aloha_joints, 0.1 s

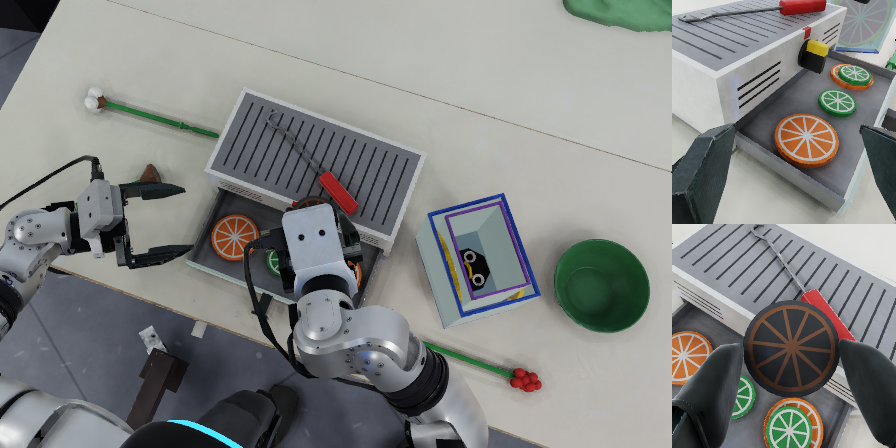R joints -63 -10 34 -17 93 65 -73, 293 75 135, 69 47 -55, 61 -79 8, 55. L joints 8 77 -13 16 -71 -27 -60, 240 235 81, 60 -77 -22, -78 -62 6, 71. Camera 135 -28 827, 24 11 -96, 44 -90 0
[0.134, 1.352, -0.226, 0.284, -1.238, -0.478, -1.050, 0.87, -1.104, -0.183, 0.587, -0.300, 1.626, 1.143, -1.272, 0.67]

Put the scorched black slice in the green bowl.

[0.053, 1.366, -0.277, 0.300, -1.192, -0.406, -1.111, 0.88, -1.077, -0.275, 0.503, -0.377, 1.640, 1.149, -1.247, 0.60]
